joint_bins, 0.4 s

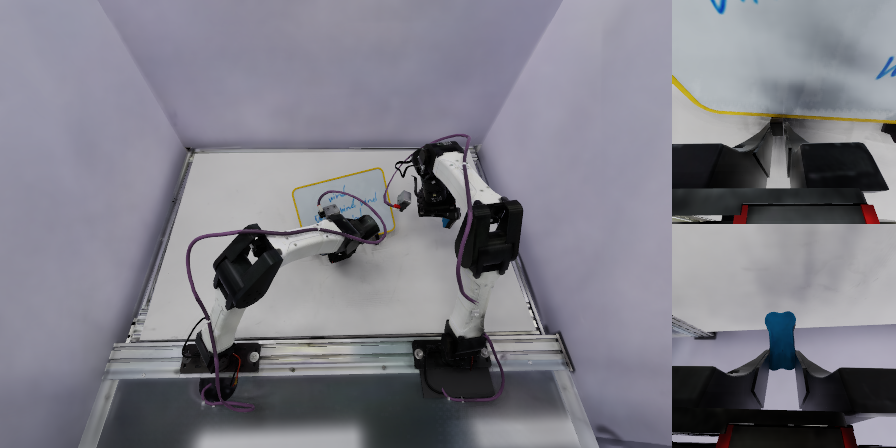R joints 7 118 104 -83 21 -73, 368 -346 129, -6 -37 -93, 99 -13 -1, 33. L joints -54 121 89 -50 -30 -74, 292 1 21, 48 20 -86, 37 -93 -2, 15. Camera -109 9 853, 52 -1 -85, -2 -100 1

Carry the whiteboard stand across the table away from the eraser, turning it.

128 128 128 128 128 128 63 128 130 132 123 127 126 38
